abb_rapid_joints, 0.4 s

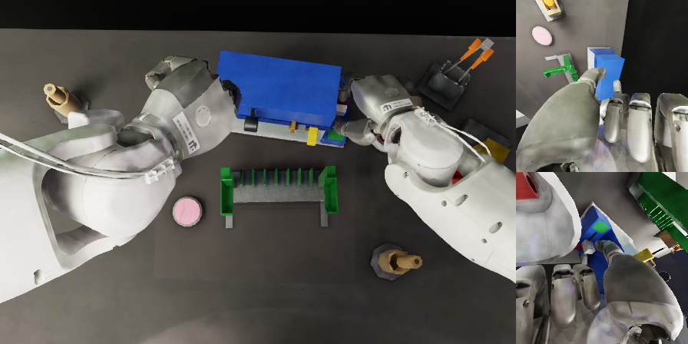R joints 70 -39 -4 76 -89 -1 -19, 550 -118 59, 13 31 -94, -97 22 -6, 27, tips -53 -69 199, -49 -102 198, -29 -70 100, -9 -76 95, 9 -85 85. L joints 132 -39 -51 113 -110 6 -15, 492 96 265, 50 19 -84, 67 -70 24, 26, tips -46 79 194, -43 112 193, -23 78 97, -4 79 90, 17 85 83. Camera 302 11 866, 16 1 -99, 4 -100 -1
T_ROB_R: MoveAbsJ [69.5,-38.9,-3.5,75.7,-89.5,-1.3,-18.8], vmax, fine, tool0;
T_ROB_R: g_MoveTo 26.5;
T_ROB_R: Set_thumb [-52.5,-68.9,199.2];
T_ROB_R: Set_index [-49.0,-102.2,198.3];
T_ROB_R: Set_middle [-29.2,-70.4,100.1];
T_ROB_R: Set_ring [-9.1,-75.5,95.1];
T_ROB_R: Set_little [8.5,-84.8,84.6];
T_ROB_L: MoveAbsJ [132.4,-38.7,-50.6,112.8,-109.7,6.3,-15.2], vmax, fine, tool0;
T_ROB_L: g_MoveTo 25.8;
T_ROB_L: Set_thumb [-46.0,79.1,193.5];
T_ROB_L: Set_index [-43.1,111.8,193.1];
T_ROB_L: Set_middle [-23.4,77.6,97.3];
T_ROB_L: Set_ring [-3.7,78.9,90.5];
T_ROB_L: Set_little [16.5,85.3,83.3];

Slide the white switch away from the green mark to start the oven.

T_ROB_R: MoveAbsJ [70.8,-41.4,-3.1,79.2,-88.9,0.2,-19.9], vmax, fine, tool0;
T_ROB_R: g_MoveTo 29.4;
T_ROB_R: Set_thumb [-52.2,-69.6,198.9];
T_ROB_R: Set_index [-48.7,-101.7,198.1];
T_ROB_L: g_MoveTo 27.8;
T_ROB_L: Set_thumb [-45.7,79.8,193.3];
T_ROB_L: Set_index [-42.8,111.0,192.7];
T_ROB_L: Set_middle [-23.5,77.7,97.2];
T_ROB_L: Set_ring [-3.6,78.7,90.6];
